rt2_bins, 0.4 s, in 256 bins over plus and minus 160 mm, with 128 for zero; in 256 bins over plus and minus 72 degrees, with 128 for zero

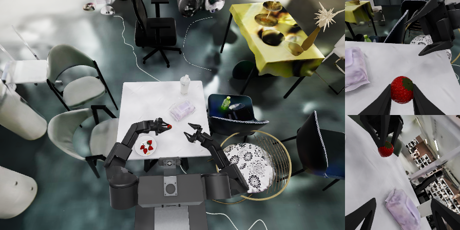R 441 -133 146, 65 76 -4, 47 -36 80, 74. L 459 -3 147, 13 -94 -33, -99 -13 -3, 26. Camera -149 2 1307, 52 -3 -85, -4 -100 1

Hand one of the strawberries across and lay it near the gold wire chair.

0 129 157 134 95 108 169 102 127 129 129 129 128 127 199
